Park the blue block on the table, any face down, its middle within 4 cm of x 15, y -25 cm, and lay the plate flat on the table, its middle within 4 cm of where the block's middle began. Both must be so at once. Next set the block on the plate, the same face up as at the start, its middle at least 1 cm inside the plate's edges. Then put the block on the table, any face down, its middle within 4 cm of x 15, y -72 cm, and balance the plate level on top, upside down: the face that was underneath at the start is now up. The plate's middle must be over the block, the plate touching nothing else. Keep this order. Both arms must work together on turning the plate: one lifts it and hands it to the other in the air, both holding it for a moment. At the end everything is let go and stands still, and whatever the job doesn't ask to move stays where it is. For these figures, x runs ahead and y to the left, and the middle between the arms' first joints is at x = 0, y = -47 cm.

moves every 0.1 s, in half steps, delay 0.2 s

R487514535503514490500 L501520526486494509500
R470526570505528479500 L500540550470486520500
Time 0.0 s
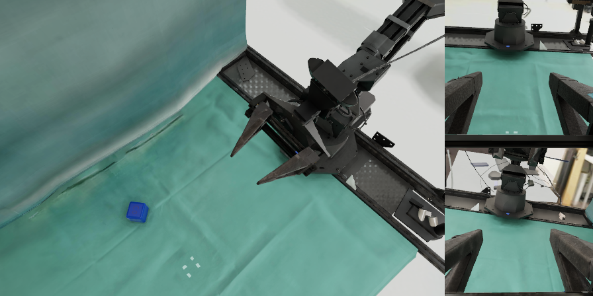C562 R508602296427496431433484572057 L446603240575503566566496425057

R459536602505544469500 L500554574460480527500
R458544618505552464500 L497554585455476527500
R465544621502554464500 L497560588453476527500
R469540619501556466500 L500562587454476525500
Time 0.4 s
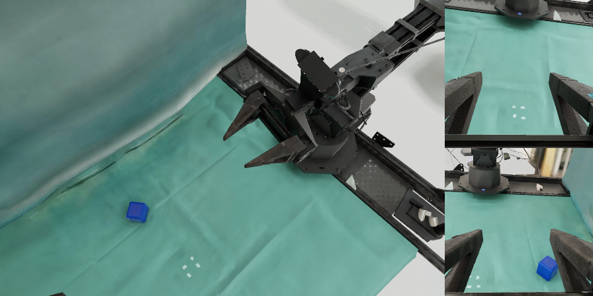C562 R502609311415512449448492585057 L446613249567529568573490433057

R476536617499556467500 L500566587452474524500
R480534615498556469500 L499568586454474525500
R485534614497558470500 L497568588455476527500
R490536614497558473500 L497570588457476528500
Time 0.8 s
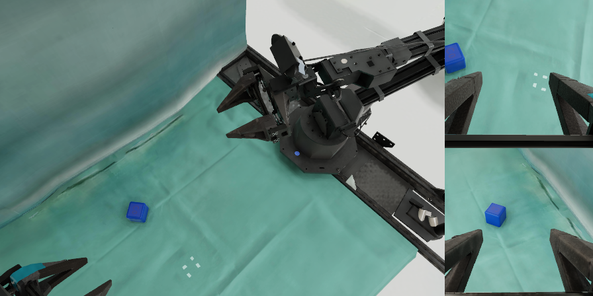C562 R498619332408533479479502598057 L446627263549560562584483449057

R495540614497556473500 L496574589457474528500
R499540616497556473500 L497578588457472528500
R504542615492558474500 L496580589458472526500
R510544614491558476500 L496580589460472527500
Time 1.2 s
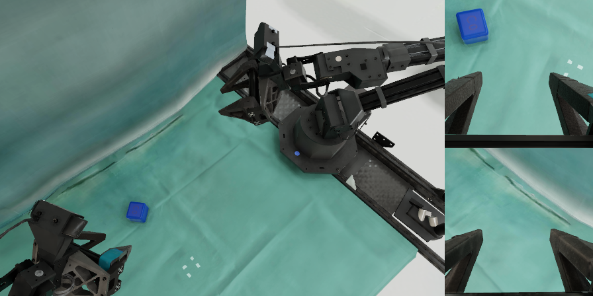C562 R498630354416552513520507598057 L447645279525586544595488470057

R515546614491558476500 L493572580467474525500
R519546616489558477500 L495560571473478523500
R524548615489558477500 L494526548486486512500
R529550616488558479500 L494496528496494505500
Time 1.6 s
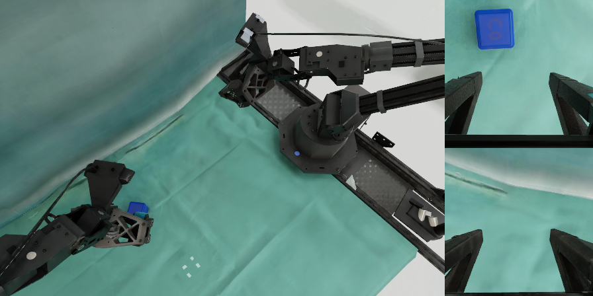C562 R502641374435568536555509583057 L447661290505597525599498485057

R533552614487556480500 L497478518
R537552615486556482500 L496474515
R543554617485558484500 L498476513
R548556617485558484500 L498476513507498498500
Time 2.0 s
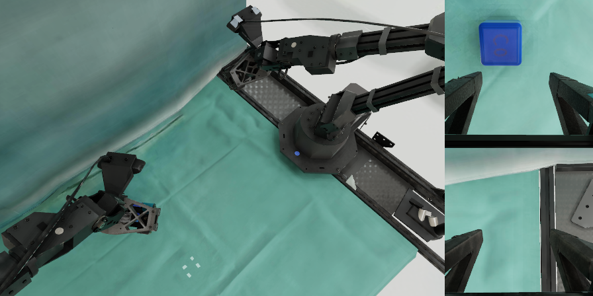C562 R508652391458579546579507560057 L446662291503597523599500486057

R546550606486550485500 L497480510
R544544592490542487500 L497482508
R524520558496524492500 L499484504
R507500530501510498500 L500490503
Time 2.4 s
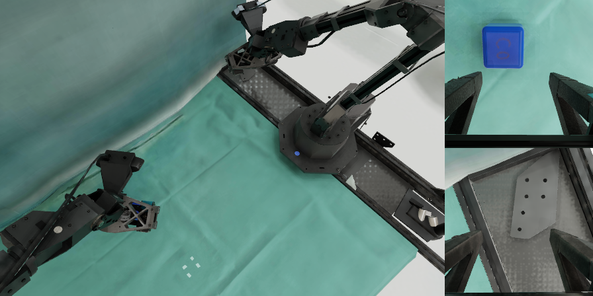C562 R517663408483587546595503530057 L446661292503597524599500487057

R495490514 L500494503
R494488511
R493486510
R493484510
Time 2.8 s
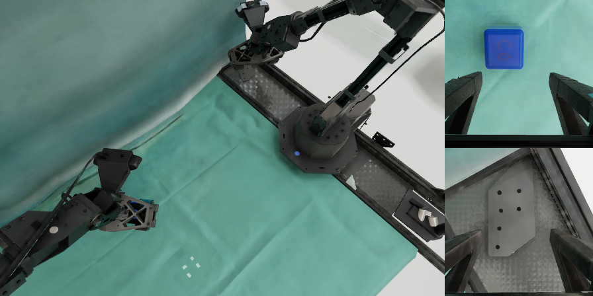C562 R519665411487588546597501526057 L446660293504597525599499487057

R495488506
R495488506
R498494503
R499496502
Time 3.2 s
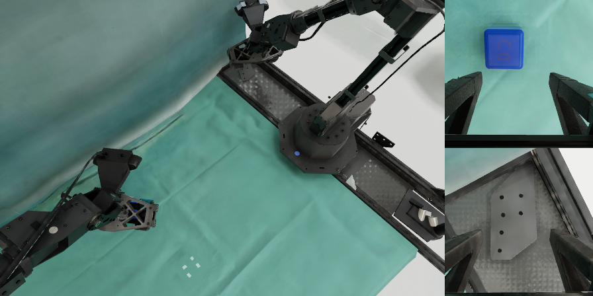C562 R518664412486587547597502526057 L446660293504597526599499487057

hold
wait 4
R496514505504498501500 L494514508
R494532511509498502500 L491524516
R494542505506496499500 L488534523
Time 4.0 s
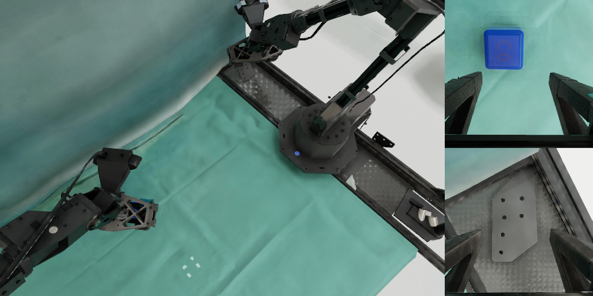C562 R518664413485585550597503524057 L446660293504596526599499488057

R502550494501492496500 L486542522
R503548490499492494500 L492532514
R504548488498492493500 L496522505
R507540488498492493500 L500532500
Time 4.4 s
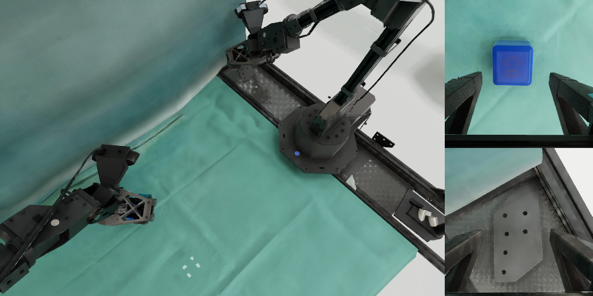C562 R516669415483584552597504524057 L444663297504596527599499488057

R508534486498494493500 L501548498
R508530486498494493500 L501562496
R508528486498496493500 L496568492495500504500
R508522486496496495500 L496570489493500502500
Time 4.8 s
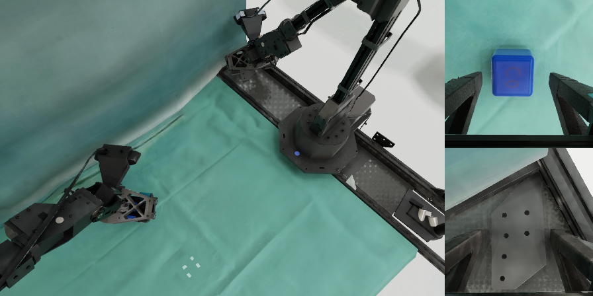C562 R516673415483584552597504525057 L445667298505596528599498488057

R508516486496496495500 L494570488493500502500
R510514487496498495500 L494552488
R511514486496498495500 L495536486
R510512487 L494526488
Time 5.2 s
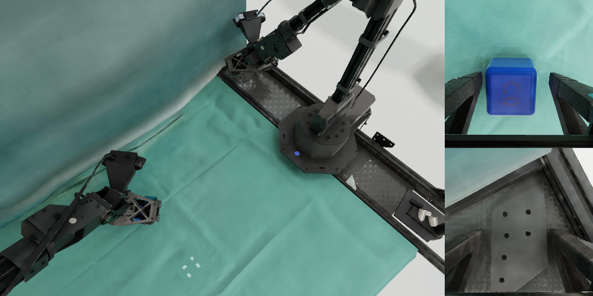C562 R516674415483584552596503526057 L445674299505596527599498488057

R507510490 L492524487
R502508494 L492522487
R501504496 L492522487
R501504496 L496516492
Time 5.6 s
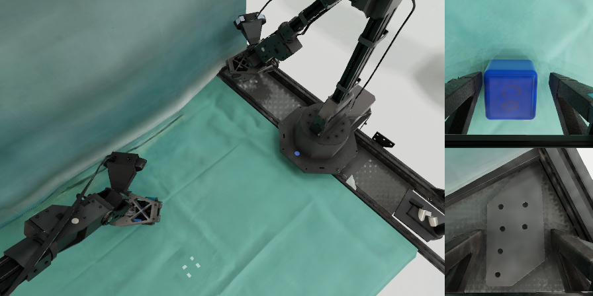C562 R517675414484584551596502527057 L444676298505596526599499488057

R502504497 L496512495
L500504497
hold
hold
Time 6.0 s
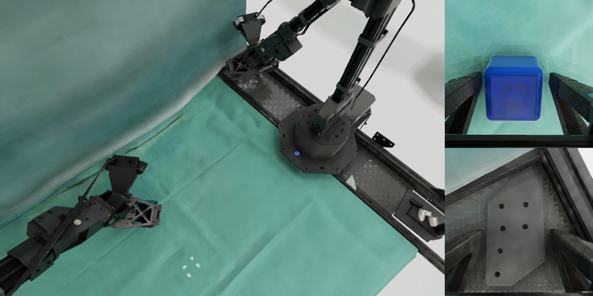C562 R517675414484584551596501528057 L444677297504597525599499488057

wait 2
R501502498499502502477 L500500500500500500471
R500502497499502502477 L500500500500500500471
R498502499498500499487 L500500500500500500483
R498500499498500499487 L500500500500500500490
